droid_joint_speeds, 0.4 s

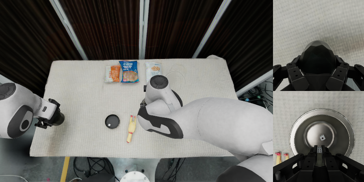R joints 3 22 20 -132 -14 151 -18, 471 -36 44, -3 -1 -100, 13 -99 0, 10. L joints -55 -23 91 -150 41 143 56, 361 462 102, 0 -1 -100, -99 17 0, 68. Camera 205 28 878, 41 3 -91, 10 -99 1

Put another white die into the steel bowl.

[-0.02, 0.00, 0.02, 0.01, 0.01, -0.02, 0.00, 0.71, 0.00, 0.00, 0.00, 0.00, 0.00, 0.00, 0.00, 0.67]
